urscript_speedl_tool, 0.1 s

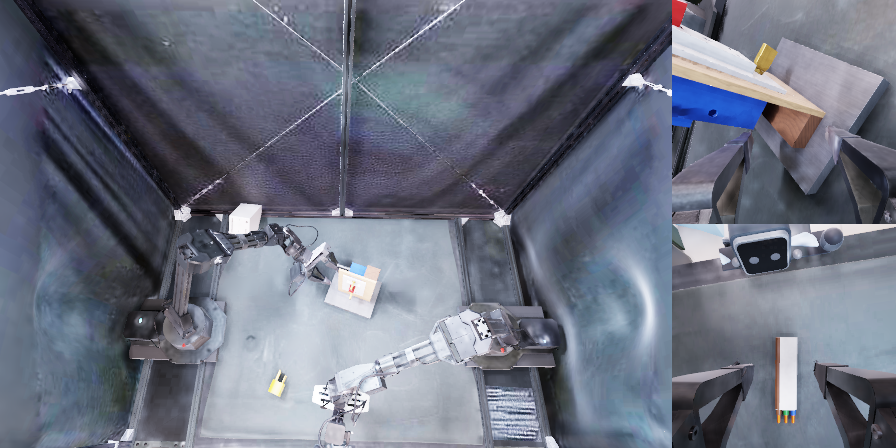R 17 1206 9, -4 97 -25, -98 1 18, 47. L 2 1180 389, 74 46 -49, -64 71 -29, 57. Camera 1251, 0 90 44, 100 -1 0

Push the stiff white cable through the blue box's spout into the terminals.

speedl(in_tool([-0.002, -0.002, 0.043, 0.00, 0.00, 0.00]), a=5) # right
rq_move(47) # right
speedl(in_tool([0.000, 0.000, 0.000, 0.00, 0.00, 0.00]), a=5) # left
rq_move(2) # left
